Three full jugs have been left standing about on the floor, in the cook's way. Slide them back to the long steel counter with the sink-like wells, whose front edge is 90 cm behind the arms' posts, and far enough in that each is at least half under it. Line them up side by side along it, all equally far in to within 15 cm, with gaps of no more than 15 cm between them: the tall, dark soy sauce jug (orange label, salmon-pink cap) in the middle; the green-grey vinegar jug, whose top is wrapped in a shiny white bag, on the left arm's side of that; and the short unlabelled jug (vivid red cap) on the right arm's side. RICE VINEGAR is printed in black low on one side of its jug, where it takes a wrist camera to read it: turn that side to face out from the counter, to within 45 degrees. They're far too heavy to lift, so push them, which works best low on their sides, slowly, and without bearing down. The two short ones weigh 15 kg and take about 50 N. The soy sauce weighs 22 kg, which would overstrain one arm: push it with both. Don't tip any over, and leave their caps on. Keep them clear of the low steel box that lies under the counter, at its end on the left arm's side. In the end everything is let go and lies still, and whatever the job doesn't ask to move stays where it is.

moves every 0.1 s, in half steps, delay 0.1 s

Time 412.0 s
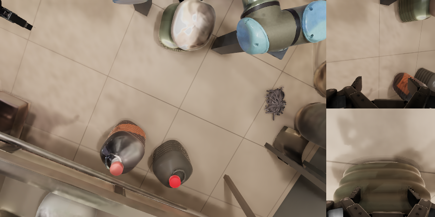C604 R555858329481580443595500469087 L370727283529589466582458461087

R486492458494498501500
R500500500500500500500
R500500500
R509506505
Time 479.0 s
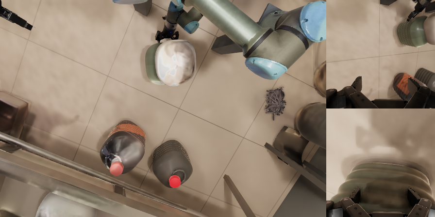C604 R519859276485581444598518500087 L370727283529589466582458461087

R497496473
R500500500500500500500
R500500500
R505500502
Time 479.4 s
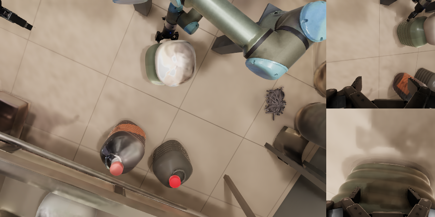C604 R519859276485582445598519501087 L370727283529589466582458461087

R502498499
hold
R499498494497500499500
R499496487
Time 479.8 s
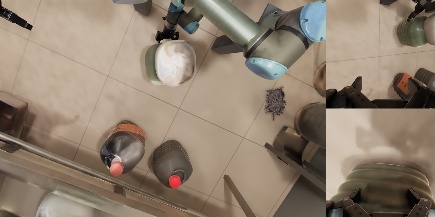C604 R519859275485581444598519500087 L370727283529589466582458461087

R498496486
R497496484
R502496479
R500496476
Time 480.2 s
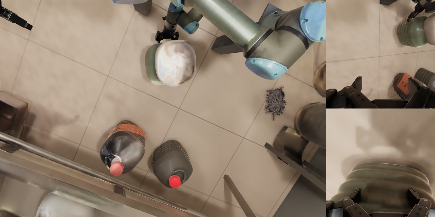C604 R519859275485581444598519500087 L370727283529589466582458461087

R503496472496498500500
R500494471
R500500500500500500500
R500500500
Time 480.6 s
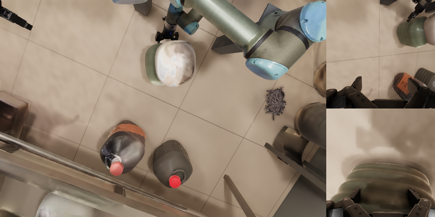C604 R518859274485582444598519501088 L370727283529589466582458461087

R502502505
hold
hold
R501498493497498499500
